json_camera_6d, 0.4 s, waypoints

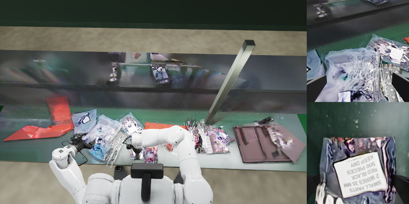R -121 378 1369, -16 55 82, -5 -84 55, 89. L -425 231 1217, 33 -32 89, 91 35 -21, 90. Camera 1387, -1 -54 -84
{"right": {"position": [-0.121, 0.378, 1.369], "rotation": [-0.986, -0.043, -0.163, -0.054, -0.836, 0.547], "gripper": 0.089}, "left": {"position": [-0.425, 0.231, 1.217], "rotation": [0.245, -0.881, -0.406, 0.913, 0.350, -0.209], "gripper": 0.090}}

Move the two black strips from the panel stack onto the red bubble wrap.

{"right": {"position": [-0.008, 0.332, 1.266], "rotation": [-0.927, -0.254, -0.275, 0.074, -0.845, 0.530], "gripper": 0.090}, "left": {"position": [-0.425, 0.231, 1.217], "rotation": [0.245, -0.881, -0.406, 0.913, 0.350, -0.209], "gripper": 0.090}}
